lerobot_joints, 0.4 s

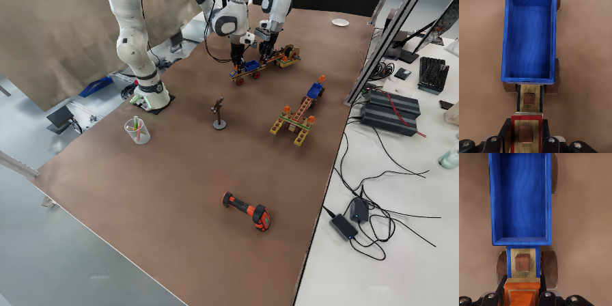R joints 37 12 13 -136 -4 150 -7, 324 -129 87, 1 3 -100, 87 -49 0, 32. L joints -29 30 -19 -111 -8 144 80, 418 37 89, -12 -23 -96, -89 46 0, 32. Camera 821 -1087 765, -29 48 -83, 87 49 -2
{"right_j1.pos": 36.6, "right_j2.pos": 11.9, "right_j3.pos": 12.9, "right_j4.pos": -136.3, "right_j5.pos": -4.3, "right_j6.pos": 149.6, "right_j7.pos": -7.2, "right_grip.pos": 36, "left_j1.pos": -28.7, "left_j2.pos": 30.0, "left_j3.pos": -19.3, "left_j4.pos": -111.4, "left_j5.pos": -8.1, "left_j6.pos": 144.5, "left_j7.pos": 80.0, "left_grip.pos": 36}

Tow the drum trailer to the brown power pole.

{"right_j1.pos": 36.8, "right_j2.pos": 12.3, "right_j3.pos": 12.8, "right_j4.pos": -136.0, "right_j5.pos": -4.8, "right_j6.pos": 149.5, "right_j7.pos": -6.6, "right_grip.pos": 0, "left_j1.pos": -28.8, "left_j2.pos": 30.2, "left_j3.pos": -19.0, "left_j4.pos": -111.5, "left_j5.pos": -8.2, "left_j6.pos": 144.7, "left_j7.pos": 80.1, "left_grip.pos": 51}
